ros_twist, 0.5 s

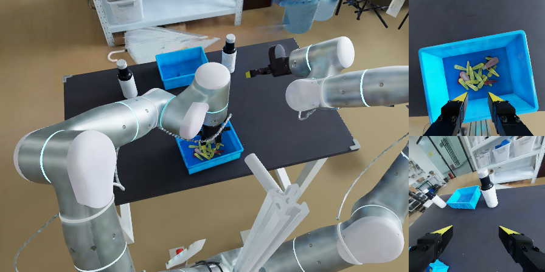R 695 -272 168, 54 51 -67, 33 -86 -39, 85. L 459 -21 97, -1 0 -100, -7 -100 0, 35. Camera -108 146 1091, 52 -13 -85, -25 -97 0

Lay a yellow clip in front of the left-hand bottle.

right_twist: {linear: {x: 0.000, y: 0.000, z: 0.000}, angular: {x: 0.00, y: 0.00, z: 0.00}}
right_gripper: {position: 0.085}
left_twist: {linear: {x: 0.054, y: -0.100, z: 0.007}, angular: {x: 0.00, y: 0.00, z: 1.45}}
left_gripper: {position: 0.034}
